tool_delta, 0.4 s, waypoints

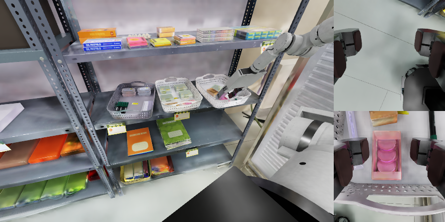R 370 517 804, -14 86 48, 97 2 25, 83. L -612 613 86, -14 96 25, 83 -3 55, 102. Base. Head -33 38. Camera 545, -1 61 79, 100 1 0

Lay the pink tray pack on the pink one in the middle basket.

R495500505500499500474 L500500500500500500500 B500500500 E501500
